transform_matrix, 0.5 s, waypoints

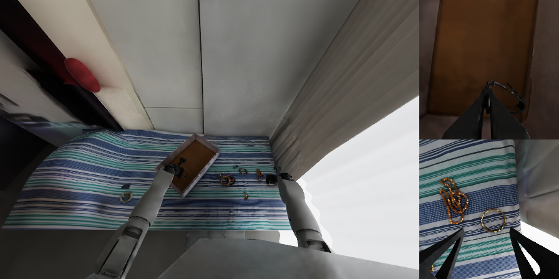R 474 -441 63, 27 -7 -96, -23 -97 0, 84. L 544 280 89, 36 -22 -91, -52 -85 0, 8. Base. Camera 159 58 1041, 59 0 -81, 0 -100 0
right matrix: 0.936 -0.227 0.268 0.474 -0.217 -0.974 -0.067 -0.441 0.276 0.005 -0.961 0.063; gripper: 0.084
left matrix: 0.777 -0.519 0.356 0.544 -0.471 -0.855 -0.219 0.280 0.418 0.002 -0.908 0.089; gripper: 0.008
base: 0.000 0.000 0.000

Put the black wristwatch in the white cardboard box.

right matrix: 0.938 -0.237 0.252 0.472 -0.228 -0.972 -0.062 -0.445 0.260 0.001 -0.966 0.057
left matrix: 0.779 -0.518 0.353 0.543 -0.470 -0.855 -0.218 0.280 0.415 0.004 -0.910 0.075; gripper: 0.003
